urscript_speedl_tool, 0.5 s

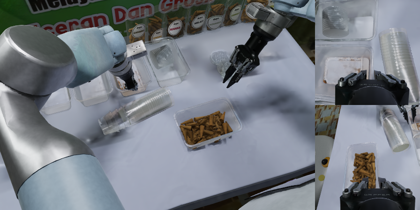R 228 704 524, -44 82 -36, -32 24 92, 24. L -68 805 578, 18 95 26, 33 19 -93, 18. Camera 872, 1 85 53, 100 -1 0

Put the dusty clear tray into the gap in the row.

speedl(in_tool([0.000, 0.000, 0.000, 0.00, 0.00, 0.00]), a=5) # right
rq_move(194) # right
speedl(in_tool([-0.007, 0.017, -0.153, 0.01, 0.01, 0.01]), a=5) # left
rq_move(157) # left
